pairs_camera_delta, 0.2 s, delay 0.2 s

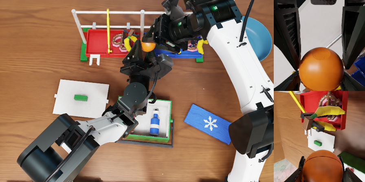R 41 -137 746, -67 14 73, 74 27 62, 45. L 22 -127 765, 12 -96 27, 73 27 63, 45. Camera 901, -1 -33 -94

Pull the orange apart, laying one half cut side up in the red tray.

R: position x=+0 y=+0 z=+0 rotation rx=+0.0 ry=+0.0 rz=+0.0 grip=+11 | L: position x=-1 y=+1 z=+0 grip=-2
